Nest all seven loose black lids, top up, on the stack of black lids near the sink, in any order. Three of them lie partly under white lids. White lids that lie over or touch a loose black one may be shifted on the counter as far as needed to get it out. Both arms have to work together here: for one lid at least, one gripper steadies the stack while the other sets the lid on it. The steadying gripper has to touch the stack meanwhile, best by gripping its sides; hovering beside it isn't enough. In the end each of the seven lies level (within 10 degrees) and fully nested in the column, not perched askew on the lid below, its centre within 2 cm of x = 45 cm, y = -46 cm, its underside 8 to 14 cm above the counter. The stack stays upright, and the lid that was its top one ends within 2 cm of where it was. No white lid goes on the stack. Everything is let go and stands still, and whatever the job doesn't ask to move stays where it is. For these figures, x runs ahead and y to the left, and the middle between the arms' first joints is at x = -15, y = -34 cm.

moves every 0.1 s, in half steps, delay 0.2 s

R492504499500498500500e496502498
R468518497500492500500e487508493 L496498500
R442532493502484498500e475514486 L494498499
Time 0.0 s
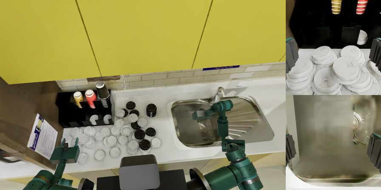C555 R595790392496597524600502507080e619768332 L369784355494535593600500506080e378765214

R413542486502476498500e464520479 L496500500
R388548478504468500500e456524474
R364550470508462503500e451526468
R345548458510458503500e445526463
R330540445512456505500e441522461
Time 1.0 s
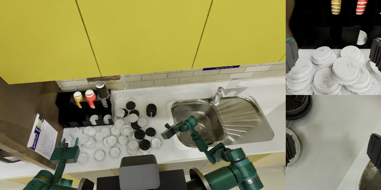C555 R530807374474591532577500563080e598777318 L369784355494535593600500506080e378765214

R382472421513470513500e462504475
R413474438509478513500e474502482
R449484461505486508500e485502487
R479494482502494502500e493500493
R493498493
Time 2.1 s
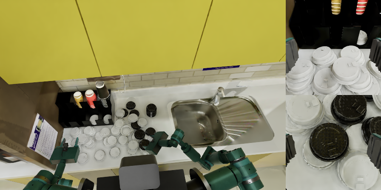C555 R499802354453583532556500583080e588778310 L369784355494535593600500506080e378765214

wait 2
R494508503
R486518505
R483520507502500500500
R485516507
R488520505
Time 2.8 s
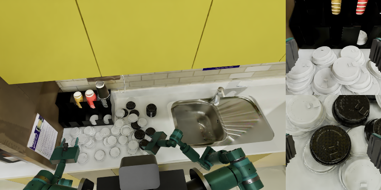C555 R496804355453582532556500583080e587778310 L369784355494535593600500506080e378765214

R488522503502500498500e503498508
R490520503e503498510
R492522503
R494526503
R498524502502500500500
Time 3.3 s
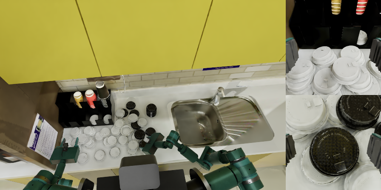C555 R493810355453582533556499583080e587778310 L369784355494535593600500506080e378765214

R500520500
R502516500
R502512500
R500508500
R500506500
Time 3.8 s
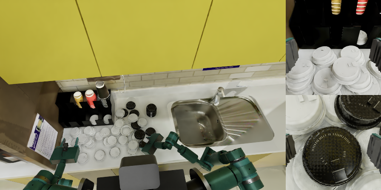C555 R492814356453582534556498583080e588779309 L369784355494535593600500506080e378765214

R500504500500500500495
R500502500500500500495
R500500500500500498494
R500500500500500498494
R500500502500500500494
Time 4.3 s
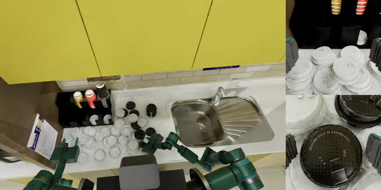C555 R492816356453582534556498583076e589779308 L369784355494535593600500506080e378765214

R500500500500500500494
R502500500500500500495
R500500500500500500507
R498488500
R498476500
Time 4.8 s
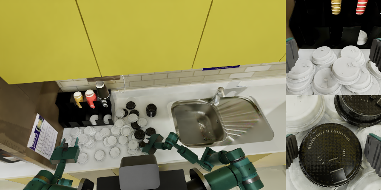C555 R492816356454582534556498583074e589779309 L369784355494535593600500506080e378765214

R498472500
R498480500e498494518
R500480500e500494518
R502474500
R500472502
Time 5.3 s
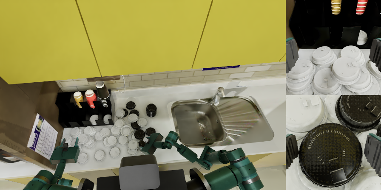C555 R492811356454582534556498583074e587778311 L369784355494535593600500506080e378765214

R500474502
R500484500
R500496500
hold
hold
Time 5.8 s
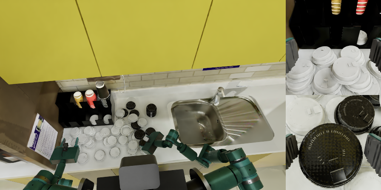C555 R492806356454582534556497583074e586777314 L369784355494535593600500506080e378765214

hold
R510500525500504498500e505496512
R540498590500514496500e512486543
R578488665500526496500e526474575
R602464704500532498500e532462593
R612438711500534504500e534452597
R599430673501530508500e531454581
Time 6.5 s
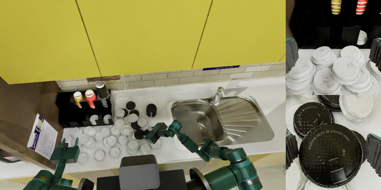C555 R503803379460583539566497575074e589774323 L369784355494535593600500506080e378765214

R567444610501520506500e519468552
R526474542502508502500e506486521
R503496506
hold
hold
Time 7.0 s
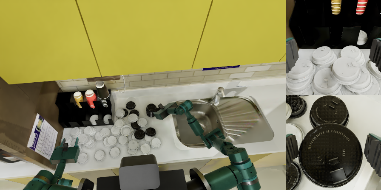C555 R521791411465581547579499561074e594765339 L369784355494535593600500506080e378765214

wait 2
R493502509
R484504519
R482506519
R482502521
R484504521
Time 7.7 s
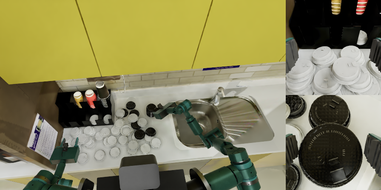C555 R519792413465582546579499561074e592765339 L369784355494535593600500506080e378765214

R482504522
R486502517
R486502517498500500500
R484504519
R482502521
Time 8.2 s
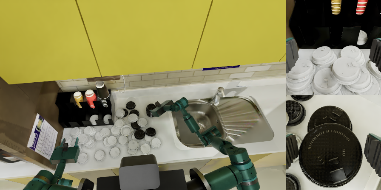C555 R515794418465582546579500561073e588762342 L369784355494535593600500506080e378765214

R482504521
R482504522
R482504522
R485502515
R489504511
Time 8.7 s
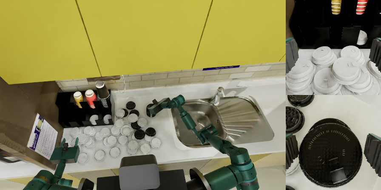C555 R510795424465582545579500561073e583759344 L369784355494535593600500506080e378765214

R489508513
R493514507
R498516502
R500516500
R500516500
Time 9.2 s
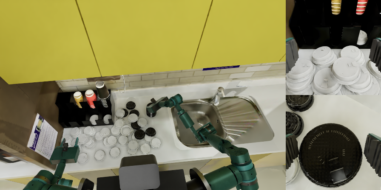C555 R508797427465582546579500561073e581758345 L369784355494535593600500506080e378765214

R500512500
R500508500
R500502500500500502514
R500500500500500502507
hold
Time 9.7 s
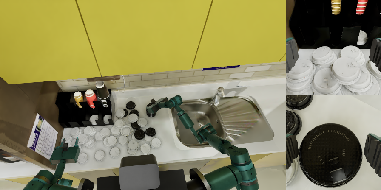C555 R508799427465582546579500561075e581758345 L369784355494535593600500506080e378765214

hold
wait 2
R502488500
R504476502
R502482502
R500482500
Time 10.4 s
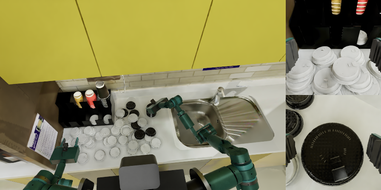C555 R508799426465582545579500561079e581758345 L369784355494535593600500506080e378765214

R498476496
R498472496
R498482498
R497484492
R495480488
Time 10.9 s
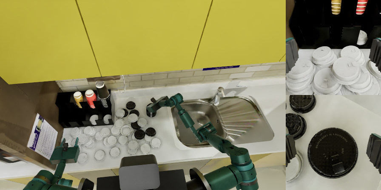C555 R508793426465582545579500561079e581757346 L369784355494535593600500506080e378765214

R493476485
R495484490
R498494496
hold
hold
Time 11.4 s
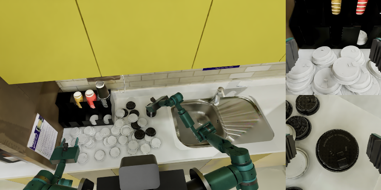C555 R507789424464582545579501561079e580757346 L369784355494535593600500506080e378765214

hold
R471530445498490496500e496522476
R412586312498470496500e494570413
R378602204496458502500e496596361
R429564305494474501500e498558409
R462526382496484504500e501530446
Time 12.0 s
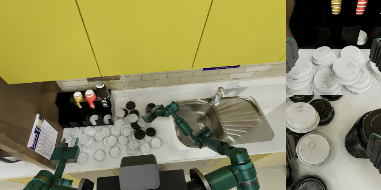C555 R495798398460582540570499571079e579764337 L369784355494535593600500506080e378765214

R479508438500492504500e503516468
R492504475
hold
hold
hold
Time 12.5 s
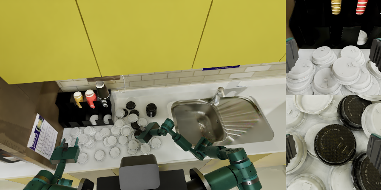C555 R486805373454582533561503579079e579772323 L369784355494535593600500506080e378765214

R495510506
R489520511
R487522511
R491514507
R493516505498500500500
R493522507
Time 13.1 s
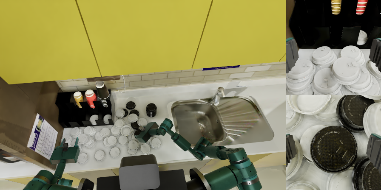C555 R484808375454582533561503579079e578772323 L369784355494535593600500506080e378765214

R495518506
R498516502
R500520500
R500518498
R500514498
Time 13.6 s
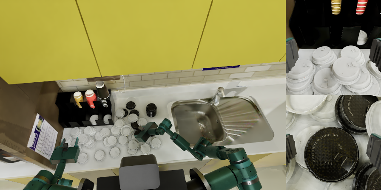C555 R483813377454582533562503579079e578772323 L369784355494535593600500506080e378765214

R500508500
R500506500
R500504500498500500495
R500500500498500500495
R498500500500500500494
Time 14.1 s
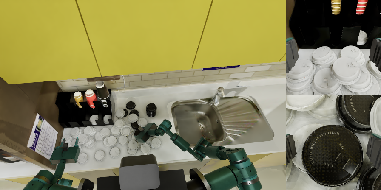C555 R483815377453582533562504579078e578772322 L369784355494535593600500506080e378765214

R500500500500500500494
R500500498500500500494
R500500500500500500494
R500500500500500500494
R500500500500500500494
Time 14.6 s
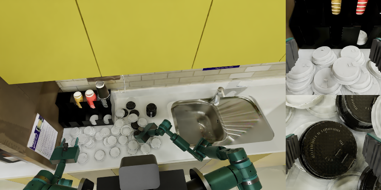C555 R483816377454583532562504579069e578772322 L369784355494535593600500506080e378765214

R500500500500500500494
R500500500500500500494
R500500500500500500494
hold
hold
